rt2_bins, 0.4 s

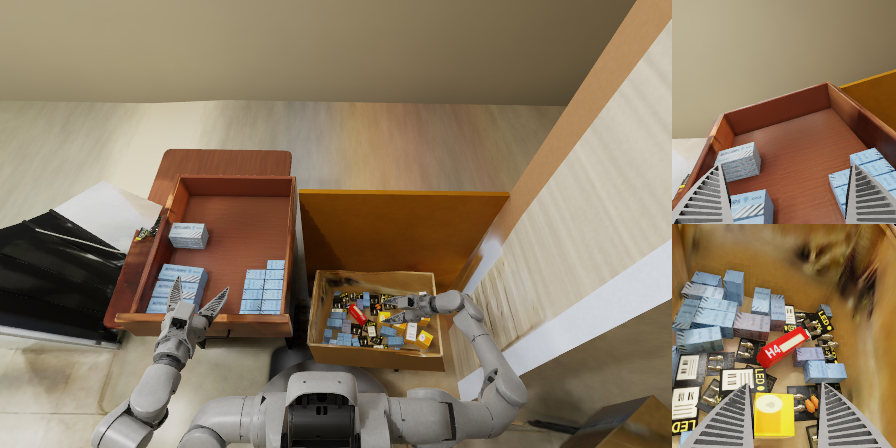R 447 -238 -258, 18 61 -77, 98 -6 18, 65. L 328 333 226, 93 0 -38, -11 -96 -26, 119. Camera -89 -10 1136, 57 -2 -82, 0 -100 2

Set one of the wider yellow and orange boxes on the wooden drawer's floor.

0 126 128 121 126 127 129 114 128 128 128 128 128 128 2
